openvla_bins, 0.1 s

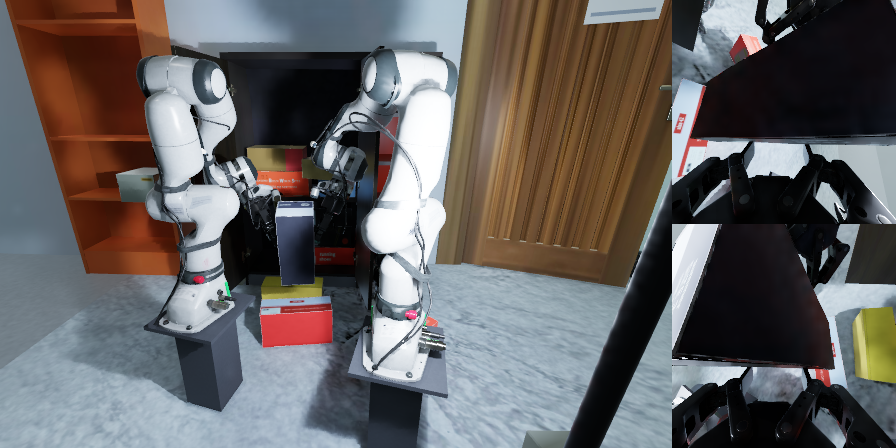R -71 55 1131, -43 90 -2, -8 -1 100, 74. L -215 60 1123, 52 77 -36, 8 -46 -88, 74. Camera 921, 1 -94 -33

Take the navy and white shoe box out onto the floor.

128 139 126 125 127 128 211 128 139 126 125 127 127 211
